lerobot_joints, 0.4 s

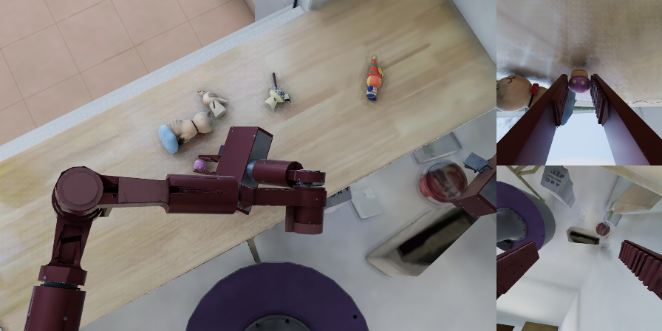R joints 155 -36 -112 -116 80 127 6, 317 -417 82, 0 1 -100, 63 -78 -1, 92. L joints -11 103 21 -81 -73 112 19, 437 111 29, 29 63 -72, -91 42 0, 24. Camera 224 45 1044, 19 -3 -98, -13 -99 0
{"right_j1.pos": 155.0, "right_j2.pos": -35.9, "right_j3.pos": -111.9, "right_j4.pos": -116.1, "right_j5.pos": 80.5, "right_j6.pos": 127.3, "right_j7.pos": 5.5, "right_grip.pos": 100, "left_j1.pos": -10.8, "left_j2.pos": 103.4, "left_j3.pos": 20.8, "left_j4.pos": -81.3, "left_j5.pos": -72.8, "left_j6.pos": 112.2, "left_j7.pos": 18.9, "left_grip.pos": 26}

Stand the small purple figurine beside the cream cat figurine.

{"right_j1.pos": 155.0, "right_j2.pos": -35.9, "right_j3.pos": -111.9, "right_j4.pos": -116.1, "right_j5.pos": 80.5, "right_j6.pos": 127.3, "right_j7.pos": 5.5, "right_grip.pos": 100, "left_j1.pos": -10.3, "left_j2.pos": 103.4, "left_j3.pos": 21.0, "left_j4.pos": -81.2, "left_j5.pos": -72.4, "left_j6.pos": 112.1, "left_j7.pos": 18.6, "left_grip.pos": 18}
